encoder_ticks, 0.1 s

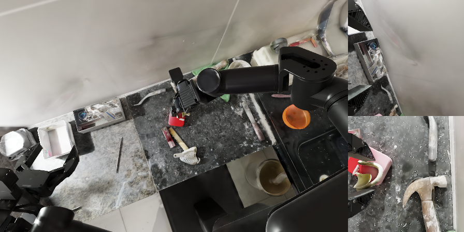R joints -69 -13 104 -69 -147 24 -59, 402 5 37, 0 1 -100, 1 -100 -1, 60. L joints 3 7 47 -129 -30 46 -91, 380 436 283, 76 -33 -57, -39 -92 0, 103. Camera 216 131 894, 20 -10 -97, -34 -94 2
1260,1897,3228,1259,372,2316,1376,60,2083,2129,2583,582,1706,2569,1013,103

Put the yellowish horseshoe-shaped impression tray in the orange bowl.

1249,1879,3222,1224,361,2311,1357,19,2083,2129,2583,582,1706,2569,1013,103
